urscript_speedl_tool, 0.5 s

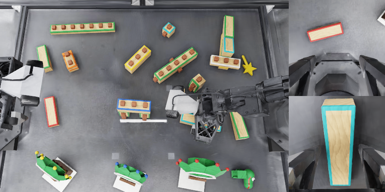R 173 786 155, -1 100 -2, 24 2 97, 48. L -277 594 157, 13 99 -1, -1 -1 -100, 56. Camera 806, 0 96 29, 100 0 0

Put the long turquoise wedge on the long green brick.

speedl(in_tool([0.000, 0.000, 0.000, 0.00, 0.01, 0.00]), a=5) # right
rq_move(79) # right
speedl(in_tool([0.001, 0.000, -0.001, 0.00, 0.00, 0.00]), a=5) # left
rq_move(0) # left
